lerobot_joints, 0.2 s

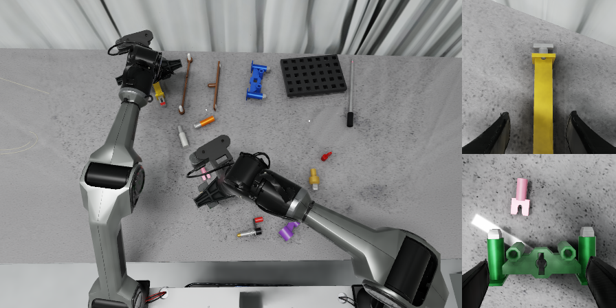R joints 54 109 -97 -4 65 21, 256 70 65, 24 19 -95, 57 -82 -2, 77. L joints -8 132 -127 17 61 -36, 579 286 44, 55 23 -80, 38 -92 -1, 46. Camera 61 52 740, 37 0 -93, 2 -100 0
{"right_j1.pos": 54.1, "right_j2.pos": 108.8, "right_j3.pos": -96.7, "right_j4.pos": -4.3, "right_j5.pos": 65.4, "right_j6.pos": 21.4, "right_grip.pos": 77, "left_j1.pos": -8.1, "left_j2.pos": 132.3, "left_j3.pos": -126.8, "left_j4.pos": 16.8, "left_j5.pos": 60.5, "left_j6.pos": -36.1, "left_grip.pos": 46}

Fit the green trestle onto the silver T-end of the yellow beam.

{"right_j1.pos": 53.8, "right_j2.pos": 111.5, "right_j3.pos": -99.3, "right_j4.pos": -4.3, "right_j5.pos": 67.4, "right_j6.pos": 20.8, "right_grip.pos": 76, "left_j1.pos": -7.6, "left_j2.pos": 135.9, "left_j3.pos": -130.7, "left_j4.pos": 16.2, "left_j5.pos": 60.2, "left_j6.pos": -35.6, "left_grip.pos": 39}
